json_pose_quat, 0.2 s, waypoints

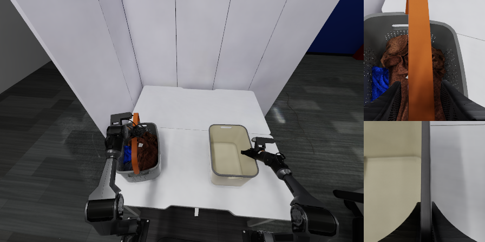R 422 -314 186, 64 6 -77, 1 -100 -7, 5. L 408 368 326, 60 11 -79, 24 -97 5, 42. Camera -51 72 960, 66 5 -75, 8 -100 1
{"right": {"position": [0.422, -0.314, 0.186], "rotation": [0.033, -0.940, 0.006, -0.340], "gripper": 0.005}, "left": {"position": [0.408, 0.368, 0.326], "rotation": [0.014, -0.939, -0.124, -0.321], "gripper": 0.042}}

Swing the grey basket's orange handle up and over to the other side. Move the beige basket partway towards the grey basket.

{"right": {"rotation": [0.032, -0.940, 0.005, -0.339], "gripper": 0.000}, "left": {"position": [0.412, 0.369, 0.315], "rotation": [0.016, -0.942, -0.123, -0.313]}}
